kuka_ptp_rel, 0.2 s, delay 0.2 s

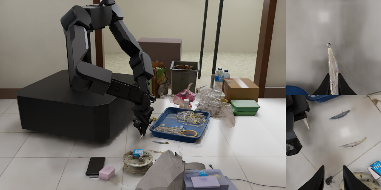R joints -37 43 67 -76 -43 37 46, 388 -219 166, 5 31 -95, 94 -33 -5, 26. L joints 37 7 -93 38 27 -25 -44, 327 -84 19, 2 -8 -100, -100 6 -3, 11. Camera 904 -1666 876, -32 88 -34, 94 34 0

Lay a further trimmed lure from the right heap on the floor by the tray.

R: GRIP(26.2)
L: PTP_REL {A1 -0.02, A2 0.11, A3 -0.02, A4 -0.10, A5 -0.04, A6 -0.01, A7 0.04}
L: GRIP(0.0)
